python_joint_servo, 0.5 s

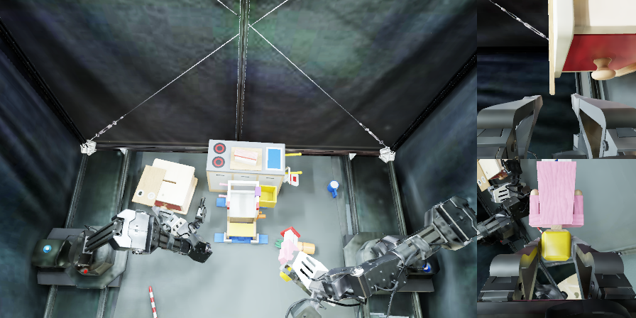R joints 29 -17 4 -25 79 -28, -85 -125 351, 17 52 -83, -49 -69 -53, 32. L joints 0 35 25 45 109 -70, 143 274 105, 67 74 -3, -3 -2 -100, 31. Camera -214 14 1245, 44 -1 -90, 2 -100 2
right.servo_j([0.500, -0.302, 0.068, -0.430, 1.387, -0.490])
right.gripper.move(0.032)
left.servo_j([0.007, 0.615, 0.444, 0.787, 1.896, -1.218])
left.gripper.move(0.031)

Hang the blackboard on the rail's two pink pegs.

right.servo_j([0.504, -0.293, 0.071, -0.433, 1.384, -0.486])
right.gripper.move(0.000)
left.servo_j([0.051, 0.587, 0.532, 0.841, 1.881, -1.257])
left.gripper.move(0.030)
